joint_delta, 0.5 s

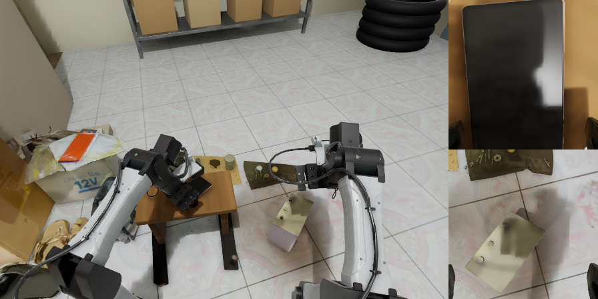R joints -14 76 99 -84 -5 -11, 270 -300 322, 48 -3 -87, -2 -100 2, 98. L joints -23 91 98 -79 10 24, 296 94 254, 21 -27 -94, -75 -66 2, 89. Camera -120 -25 877, 70 -2 -72, -7 -100 -4

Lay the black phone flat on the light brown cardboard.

L499492466529489486499
